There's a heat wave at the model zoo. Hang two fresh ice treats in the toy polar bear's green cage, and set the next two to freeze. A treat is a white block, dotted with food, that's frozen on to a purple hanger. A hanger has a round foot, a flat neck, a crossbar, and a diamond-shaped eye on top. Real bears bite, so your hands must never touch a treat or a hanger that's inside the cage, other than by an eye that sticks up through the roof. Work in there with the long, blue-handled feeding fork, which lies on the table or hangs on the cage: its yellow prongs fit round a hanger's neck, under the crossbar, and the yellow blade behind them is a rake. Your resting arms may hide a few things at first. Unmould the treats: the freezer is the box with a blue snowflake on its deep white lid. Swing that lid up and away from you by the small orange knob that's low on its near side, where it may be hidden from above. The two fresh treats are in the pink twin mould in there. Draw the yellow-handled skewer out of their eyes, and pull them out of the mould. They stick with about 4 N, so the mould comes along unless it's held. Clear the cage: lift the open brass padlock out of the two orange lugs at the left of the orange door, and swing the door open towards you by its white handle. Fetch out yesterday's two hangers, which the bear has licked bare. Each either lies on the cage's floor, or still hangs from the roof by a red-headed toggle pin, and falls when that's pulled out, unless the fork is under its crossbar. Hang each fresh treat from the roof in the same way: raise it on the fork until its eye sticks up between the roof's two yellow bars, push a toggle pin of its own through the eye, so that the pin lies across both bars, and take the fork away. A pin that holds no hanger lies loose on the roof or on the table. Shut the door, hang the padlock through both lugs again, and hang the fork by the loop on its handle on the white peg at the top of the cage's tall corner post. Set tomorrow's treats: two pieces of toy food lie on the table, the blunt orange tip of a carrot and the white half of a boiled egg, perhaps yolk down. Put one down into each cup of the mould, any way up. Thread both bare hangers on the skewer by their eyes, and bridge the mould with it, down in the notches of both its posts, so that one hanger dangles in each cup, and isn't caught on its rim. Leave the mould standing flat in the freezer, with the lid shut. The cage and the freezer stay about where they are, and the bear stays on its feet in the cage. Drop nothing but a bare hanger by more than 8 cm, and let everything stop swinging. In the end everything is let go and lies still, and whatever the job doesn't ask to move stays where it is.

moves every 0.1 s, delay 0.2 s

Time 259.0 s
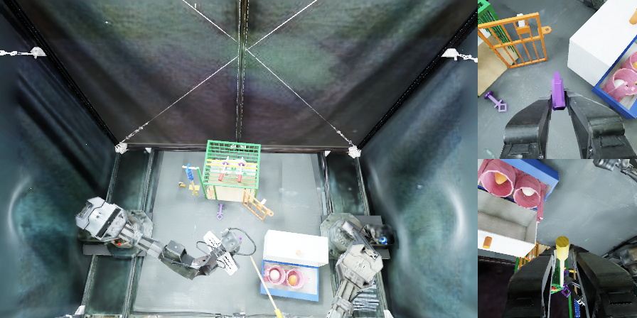C564 R536741233481591536411499455013 L506752290563564543557500418011

L510494496500503498490
L509494499
L508495499
L508495499
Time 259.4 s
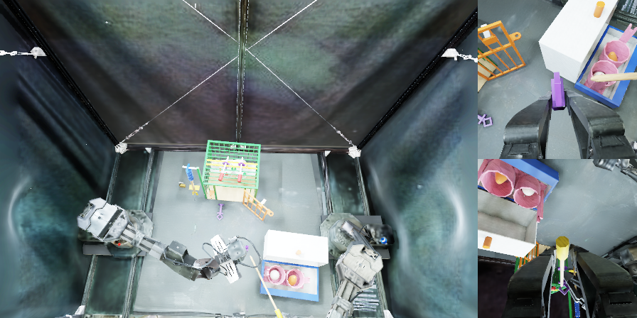C564 R536741233481591536411499455013 L510752285568565534545500411011

L506496500
L504497499
L502498500
hold
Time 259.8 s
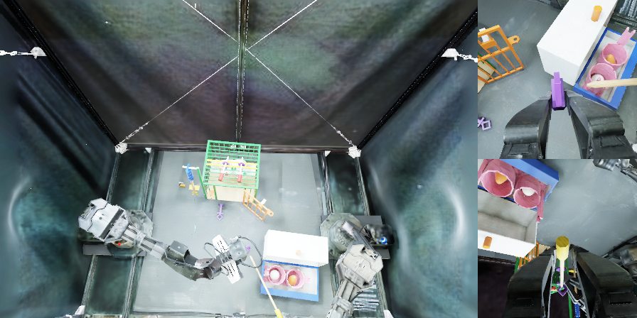C564 R536741233481591536411499455013 L512751285569564533544499410011

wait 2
L501500498498500499490
L502501496497500498490
L503502495496501498490
L502504494496501499490
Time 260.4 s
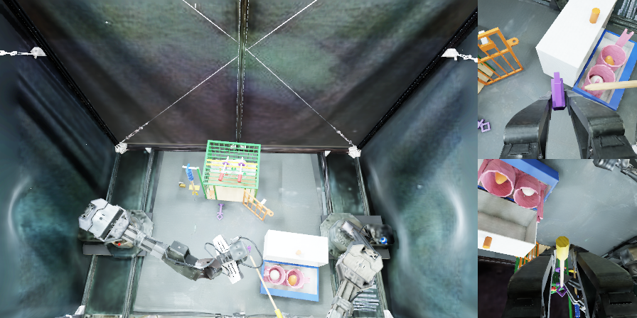C564 R536741233481591536411499455013 L513751284570563533544498410011

L501504493496500499490
L501505492496500499490
L501505490
L502505488
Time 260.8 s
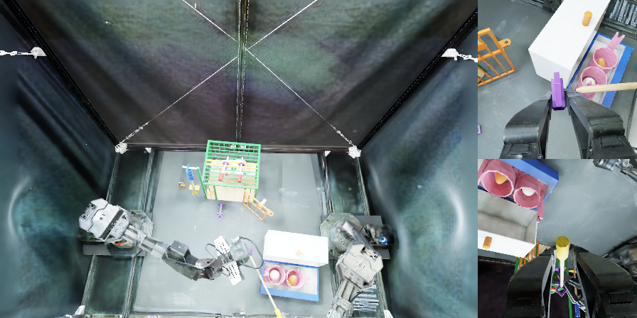C564 R536741233481591536411499455013 L514751282572563529542494410011

L502502487
L502501487
L500501490
L501500491
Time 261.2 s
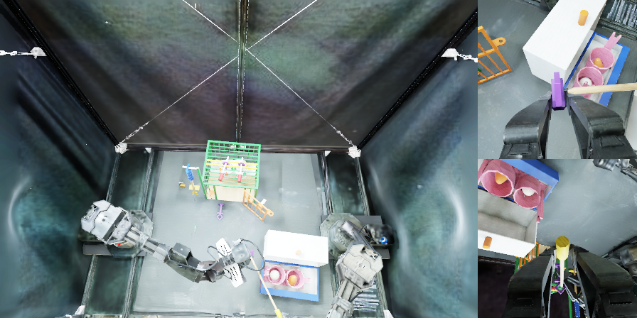C564 R536741233481591536411499455013 L515752280572563529542493410011

L501500490
L501500490
L501501491
L502500491
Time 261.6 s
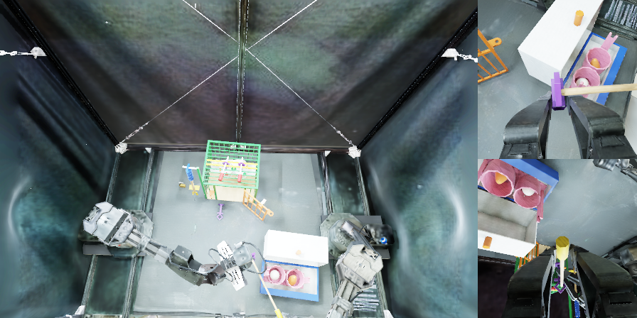C564 R536741233481591536411499455013 L517752278572563529542493410011

L501500493
L499499494
L499499495
L498499496
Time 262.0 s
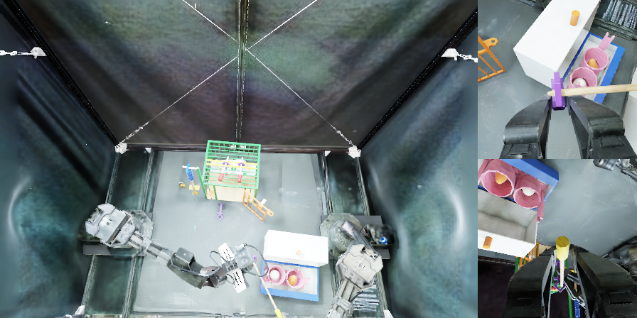C564 R536741233481591536411499455013 L518752277572563529543493410011

L498499496
L498500496
L498500496
L499500498
hold
